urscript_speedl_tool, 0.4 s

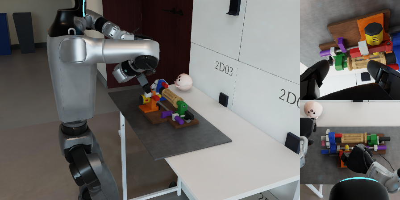R -10 376 984, 48 87 9, -14 -2 99, 59, tips -18 48 129, -20 118 126, -50 44 59. L -7 332 1183, 18 98 -4, 96 -17 20, 31, tips 10 63 124, 11 102 130, 46 41 54. Camera 514, 0 40 92, 100 -1 0

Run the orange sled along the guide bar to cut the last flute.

speedl(in_tool([-0.080, -0.076, -0.012, 0.27, 0.31, 0.56]), a=5) # right
rq_move(78) # right
set_thumb([0.000, 0.000, 0.000]) # right
set_index([0.000, 0.000, 0.000]) # right
set_middle([0.000, 0.000, 0.000]) # right
speedl(in_tool([0.000, 0.000, 0.000, 0.00, 0.00, 0.00]), a=5) # left
rq_move(157) # left
set_thumb([0.000, 0.000, 0.000]) # left
set_index([0.000, 0.000, 0.000]) # left
set_middle([0.000, 0.000, 0.000]) # left
